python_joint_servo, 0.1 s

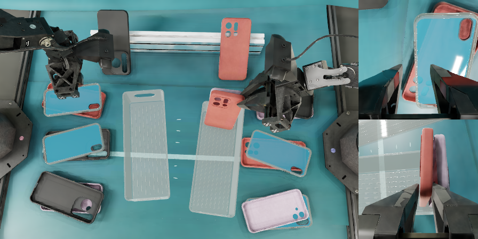R joints -25 -26 56 53 25 -56, 76 -147 151, -2 74 -67, 98 -12 -17, 11. L joints 35 -8 42 0 56 26, 151 248 68, -1 1 -100, -99 -15 1, 28. Camera -158 -31 790, 28 3 -96, 4 -100 -2
right.servo_j([-0.428, -0.461, 0.971, 0.929, 0.437, -0.972])
right.gripper.move(0.011)
left.servo_j([0.610, -0.137, 0.739, -0.005, 0.979, 0.455])
left.gripper.move(0.028)

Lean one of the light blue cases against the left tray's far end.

right.gripper.move(0.000)
left.servo_j([0.611, -0.124, 0.758, 0.000, 0.947, 0.456])
left.gripper.move(0.029)
